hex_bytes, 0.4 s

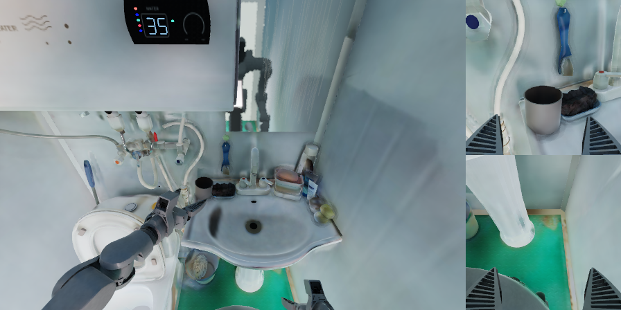R 264 847 256, 1 87 49, 100 -1 -1, 119. L -165 517 495, 26 33 91, 94 14 -32, 111. Base. Camera 744, 0 54 84, 100 0 0

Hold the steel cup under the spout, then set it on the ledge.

8008008008008008000207D38008637FC7F37DE11D800800800
